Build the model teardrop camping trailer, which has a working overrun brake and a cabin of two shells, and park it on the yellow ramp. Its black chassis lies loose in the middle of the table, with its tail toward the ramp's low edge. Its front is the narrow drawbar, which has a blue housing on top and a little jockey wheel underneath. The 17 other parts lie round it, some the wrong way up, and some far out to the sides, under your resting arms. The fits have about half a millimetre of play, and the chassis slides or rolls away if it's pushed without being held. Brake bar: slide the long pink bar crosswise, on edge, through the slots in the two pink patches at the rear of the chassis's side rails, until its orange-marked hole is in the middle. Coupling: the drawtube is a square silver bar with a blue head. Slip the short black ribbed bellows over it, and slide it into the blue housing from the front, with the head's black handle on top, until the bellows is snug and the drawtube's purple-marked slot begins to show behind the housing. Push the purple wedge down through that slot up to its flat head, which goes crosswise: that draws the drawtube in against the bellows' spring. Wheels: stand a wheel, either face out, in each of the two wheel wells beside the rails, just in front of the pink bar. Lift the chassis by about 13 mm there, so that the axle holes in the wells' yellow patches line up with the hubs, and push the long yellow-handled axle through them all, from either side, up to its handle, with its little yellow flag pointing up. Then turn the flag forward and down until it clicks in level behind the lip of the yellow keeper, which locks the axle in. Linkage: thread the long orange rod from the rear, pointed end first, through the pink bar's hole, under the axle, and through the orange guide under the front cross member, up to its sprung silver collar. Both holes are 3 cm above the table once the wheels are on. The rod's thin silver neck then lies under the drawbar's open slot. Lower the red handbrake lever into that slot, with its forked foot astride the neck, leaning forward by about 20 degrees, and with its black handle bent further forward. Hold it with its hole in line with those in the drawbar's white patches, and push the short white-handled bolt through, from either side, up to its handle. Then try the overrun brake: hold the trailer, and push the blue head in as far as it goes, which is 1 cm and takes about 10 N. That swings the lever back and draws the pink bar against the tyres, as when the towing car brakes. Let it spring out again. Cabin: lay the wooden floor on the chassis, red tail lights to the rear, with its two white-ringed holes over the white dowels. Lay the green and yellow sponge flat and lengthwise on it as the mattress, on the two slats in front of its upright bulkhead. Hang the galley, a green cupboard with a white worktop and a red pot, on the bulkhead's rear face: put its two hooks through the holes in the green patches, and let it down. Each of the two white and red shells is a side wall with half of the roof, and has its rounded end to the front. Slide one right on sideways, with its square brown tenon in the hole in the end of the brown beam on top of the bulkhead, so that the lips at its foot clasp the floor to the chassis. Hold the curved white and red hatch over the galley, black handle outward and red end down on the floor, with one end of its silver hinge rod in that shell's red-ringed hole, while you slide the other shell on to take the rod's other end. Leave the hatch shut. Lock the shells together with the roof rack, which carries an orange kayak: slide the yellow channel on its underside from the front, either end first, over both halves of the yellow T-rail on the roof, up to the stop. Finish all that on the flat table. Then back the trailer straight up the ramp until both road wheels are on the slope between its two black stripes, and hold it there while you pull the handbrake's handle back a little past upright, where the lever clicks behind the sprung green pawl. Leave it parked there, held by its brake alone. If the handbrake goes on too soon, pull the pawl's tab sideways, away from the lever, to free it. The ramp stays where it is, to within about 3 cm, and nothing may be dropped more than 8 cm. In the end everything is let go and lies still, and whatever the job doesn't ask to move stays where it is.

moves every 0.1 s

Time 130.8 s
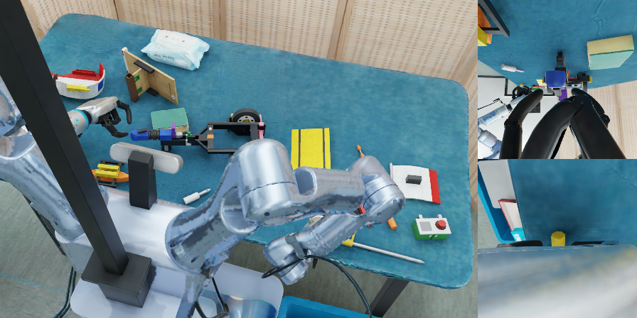C554 R560758382520596483528511595031e558671356 L427740450583555492510500600035e373651422

R501509499
R501507498
R500505499499499500488
R499505499499499501488
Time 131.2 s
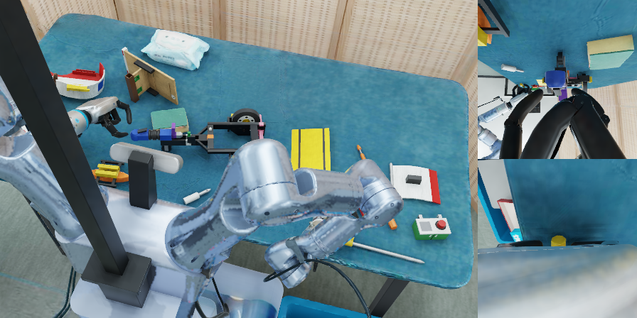C554 R561761381520596482527512595028e558673356 L427740450583555492510500600035e373651422

R500505500500499500495
R500505500
R499503500500500501478
R499501500500500501477
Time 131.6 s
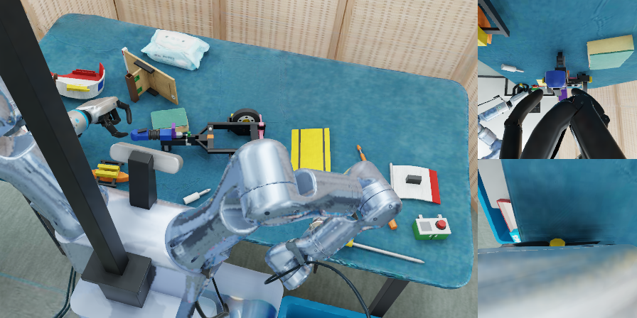C554 R561762381520596483527512596015e557673355 L427740450583555492510500600035e373651422

R499500500500500500490
R499500500500500500490
R499500500500500500490
R500494500
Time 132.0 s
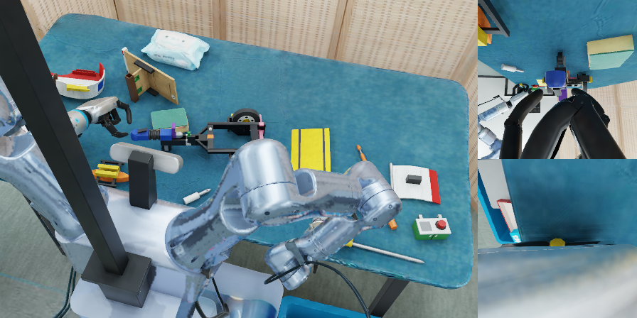C554 R561762381520596482527512596015e558673356 L427740450583555492510500600035e373651422

R500489500
R501477502
R500468502
R501478502
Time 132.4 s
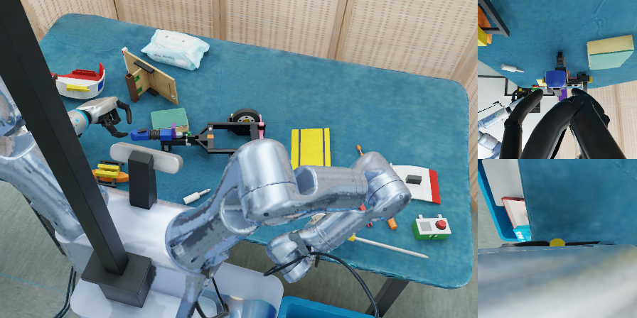C554 R561753381520596482527512595015e560668357 L427740450583555492510500600035e373651422

R500492501
hold
hold
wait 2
R493498500501492501490
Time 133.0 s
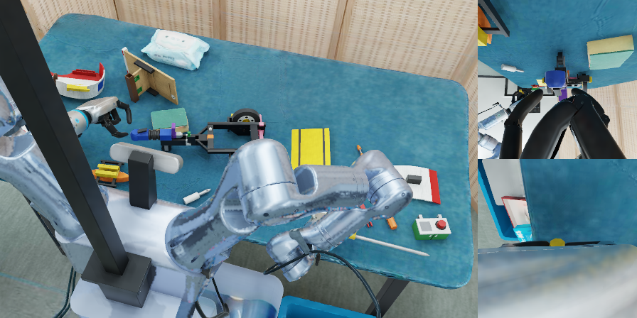C554 R560752381520597483525511596015e561668357 L427740450583555492510500600035e373651422

R485496500502484501490
R482496499502482501490 L511489500502505503500
R483497498502482501490 L521479500504510507500
R489498498501489501490 L518481501503507504500
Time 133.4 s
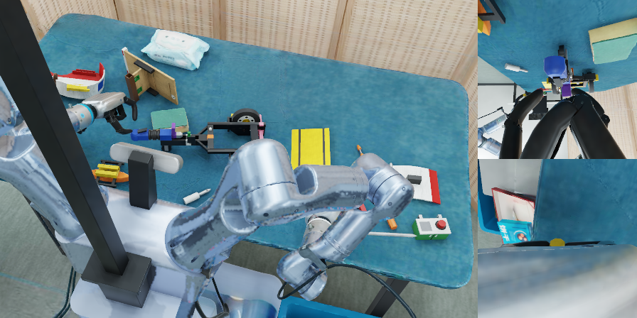C554 R553751381522597491502509600015e561667357 L432736450579560487518497598035e376647425

R489498498501489501490e504498494 L520486501504508505500
R485497499502484501490e504497493 L526487501506513509500
R483498498502481501490 L536485502507516509500
R483499498502481501490 L535488501506516509500
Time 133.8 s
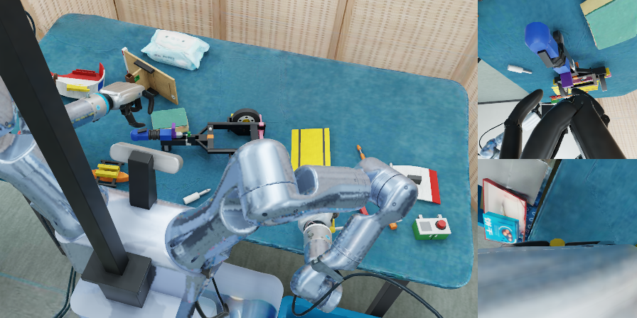C554 R547749381521598498480506598015e562667356 L443731451568571479536493593035e385641428

R482499498502482502490 L535491500506515509500
R482499499502481501490 L534492500506515510500
R482500499502481501490 L535495500506516510500
R481500499502481501490 L535496501506516510500
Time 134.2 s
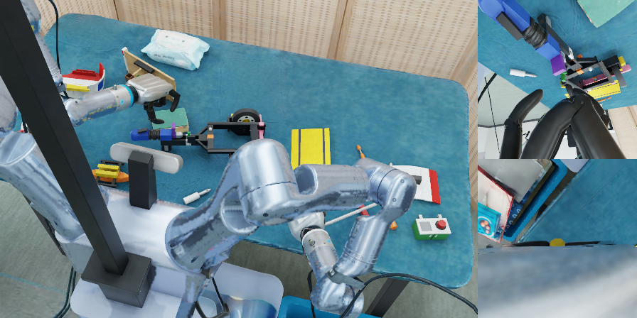C554 R540749380519598507455503589015e561666357 L456728451551582473557492582035e398634430

R481500498502481501490e501497502 L534497501506515509500
R481501499502481502490e500497503 L535498500506515509500
R483501498502481501490 L535500500506516510500
R482501499502481501490 L535501499506516510500
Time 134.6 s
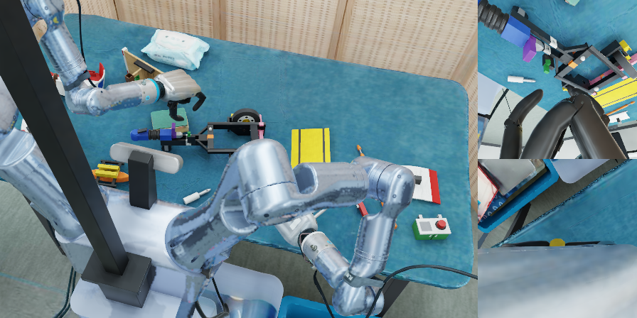C554 R532749380514598515433499574015e561666359 L470727452532590472574495567035e410629429

R481502499502481501490 L534503499507516510500
R481502499502481501490 L534504499507516510500
R481503498502481502490 L534505500506516510500
R481503499502481501490 L534506500506515510500
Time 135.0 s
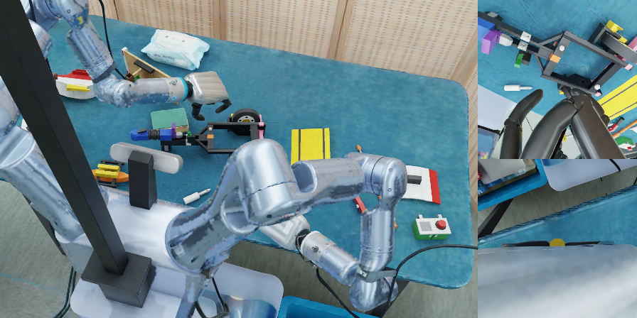C554 R526749379508598520417496556015e559666363 L482729452515596475586500550035e421626426

R481503499502480501490 L533509500506515511500
R481503499502480501490 L533510499506516511500
R482504499502481501490 L533511499506516511500
R481504499502481501490 L533513499507516510500
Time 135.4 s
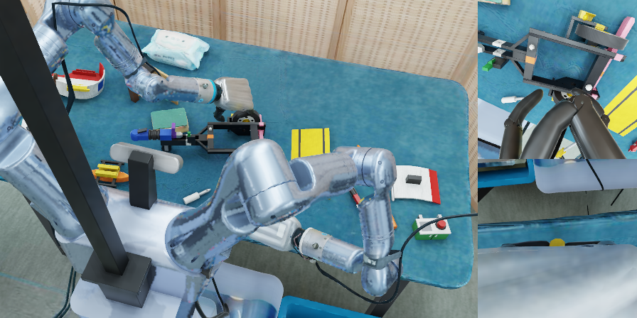C554 R518750379501597524405493532015e555667368 L495732453495598482595510531035e433626421

R482505499502482501490 L532515499506515510500
R484505499502484501490 L527516499505513509500
R488504499501488501490 L520512499504510507500
R491503499501491501490 L514512499503508505500
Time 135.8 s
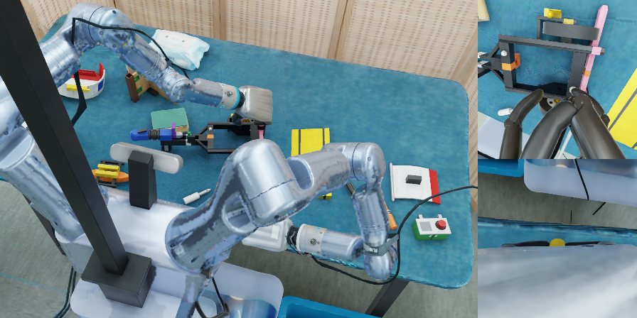C554 R512752379493596526401491509015e551669372 L507738453481598493597520514035e441633416

R493502499501492500490 L512512499503506504500
R494502499500494500490 L509512499502504503500
R496502500500495500490 L507509499501504503500
R496502500500496500490 L506507500501503502500
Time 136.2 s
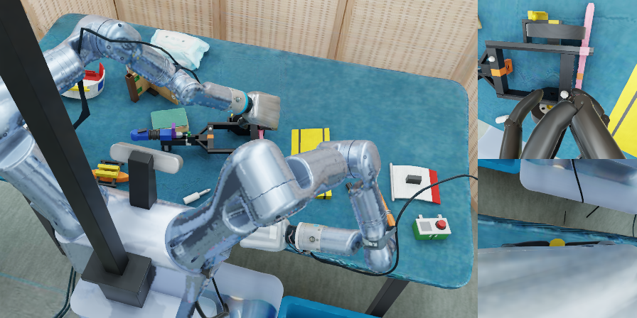C554 R509753378491596526400490501015e549669373 L511742453476597497597524508035e443638415

R497502499501497500490 L505506499501503502500
R497502499500497500490 L504507498501503502500
R497502499500497500490 L505506499
R497501500500496500490 L505506499500502501500
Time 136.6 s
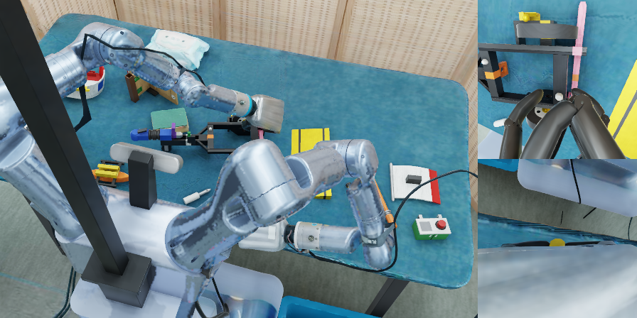C554 R508753378490596526401490497015e549669374 L513744453474597499596526505035e444641414

R498501499 L503504500
L501503500
hold
hold
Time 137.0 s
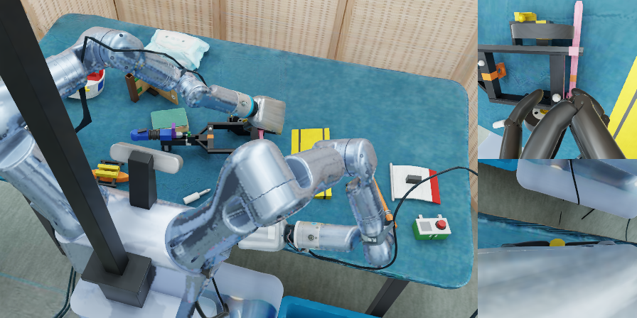C554 R508753378489596526401490495015e548669374 L513745453474597499596526504035e443643414

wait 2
Le495503504
Le488507509
L500500498498497499500e484511511
L500500497496496498500e482513512
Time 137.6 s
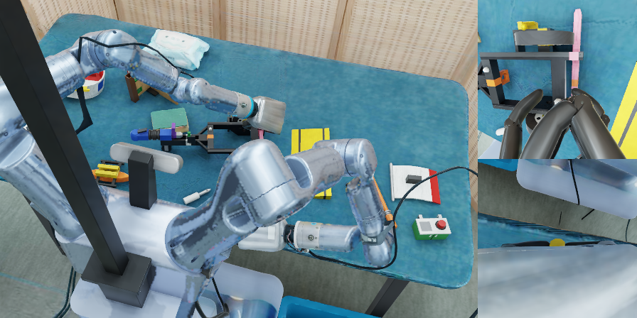C554 R508753378489596526401490495015e548669374 L513745454471595506596529502035e440645416

L501501494494495497500e478519512
L502501491492494496500e472528513
L503501491492494496500e468537511
L501502491493495497500e464547508
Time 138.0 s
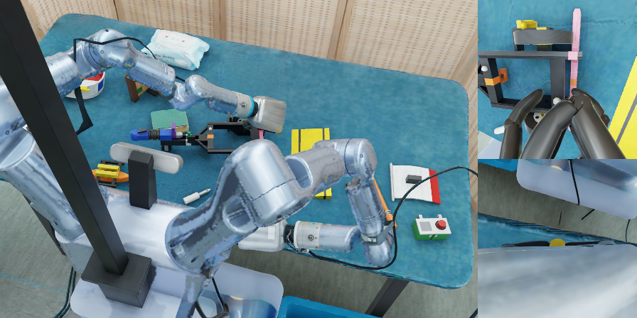C554 R508753378489596526401490495015e548669374 L514745453473596503596527503035e437648418

L500501495495497499500e460558504
L499501497497498500500e457570499
L498501497497498500500e457580491
L496501498496498501500e459588482
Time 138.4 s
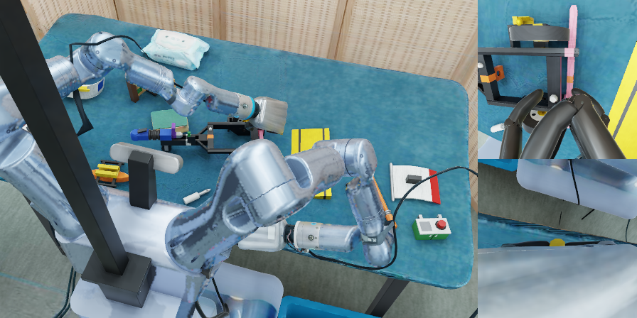C554 R508753378489596526401490495015e548669374 L515744453474597503597525504035e434651419

L495502498496498501500e462586478
L493502499495498501500e465581478
L492502500495498502500e468575478
L490502501495498502500e472568478
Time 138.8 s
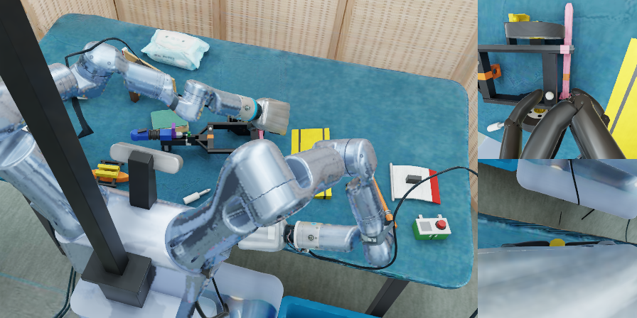C554 R508753378489596526401490495015e548669374 L517744452475597504597525504035e431658418

L488503502494498502500e475561479
L486504503494498502500e478553480
L485504504494498502500e481545482
L485505504494499502500e484537485
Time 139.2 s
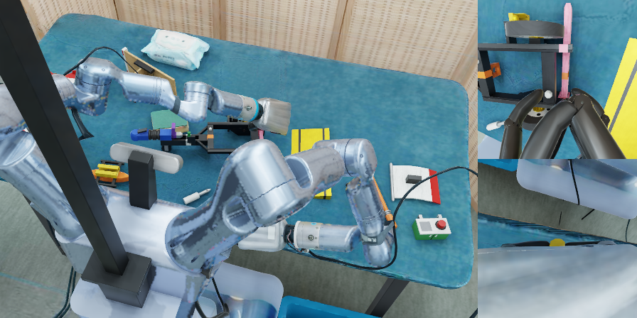C554 R508753378489596526401490495015e548669374 L517744452475597505597525505035e428665416

L486505503494499502500e487529487
L488505502494499501500
L490504500494499501500
L494502500497500500500e495512494
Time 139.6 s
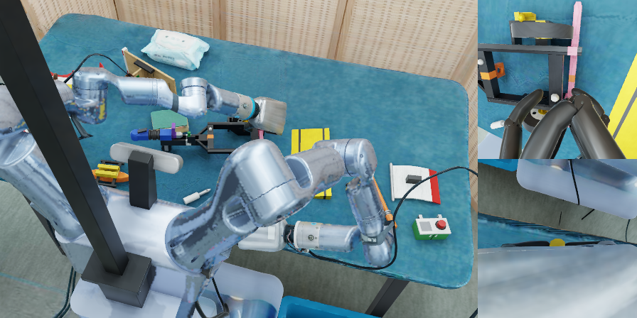C554 R508753378489596526401490495015e548669374 L514745453473596501596527506035e426669415

L497500500e496512493
L498502497496501500500
L498500499497502500500
hold
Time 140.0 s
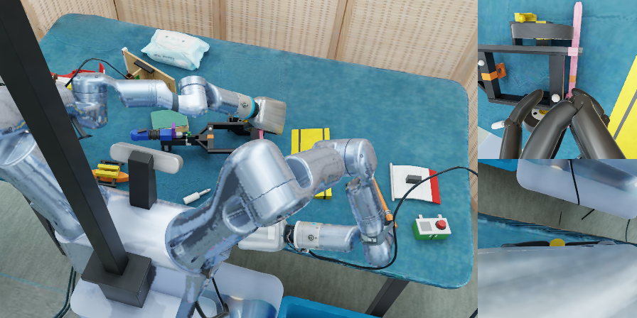C554 R508753378489596526401490495015e548669374 L514745453474596500596526505035e426671414

hold
hold
hold
hold
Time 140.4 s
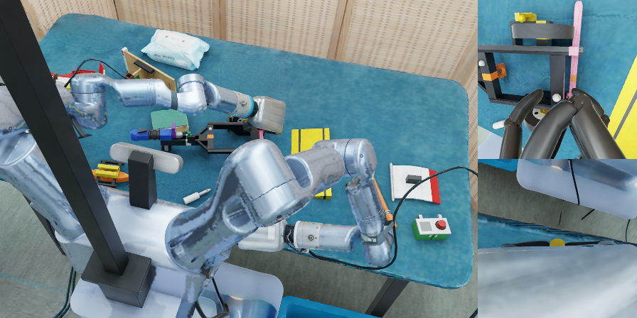C554 R508753378489596526401490495015e548669374 L513745453474597499596526504035e425672414

hold
hold
L498509500
L495518500
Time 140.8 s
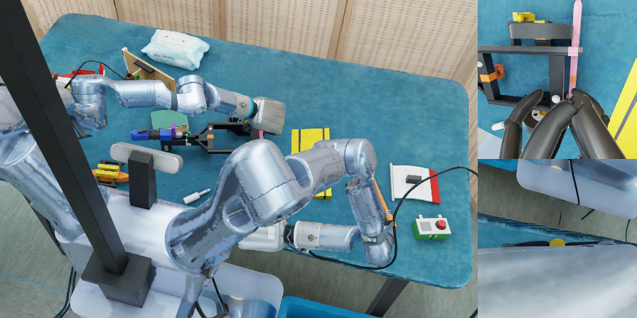C554 R508753378489596526401490495015e548669374 L513747452474597499596526504035e425672413

L494518499
L496512499
L498509500e502494503
L497509501e503493504
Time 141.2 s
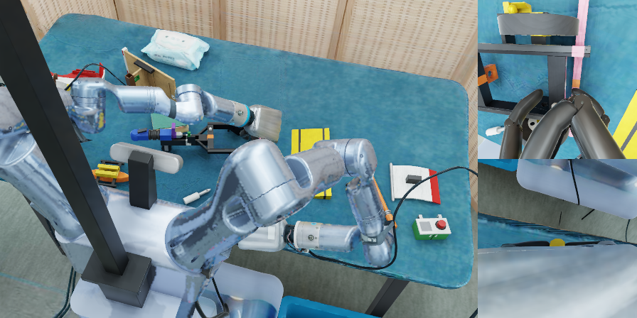C554 R508753378489596526401490495015e548669374 L511752452474597498596526504035e425673413

L498505504502501501487
L499503502501500500487
L500502500500500500494
L500502500e502495503
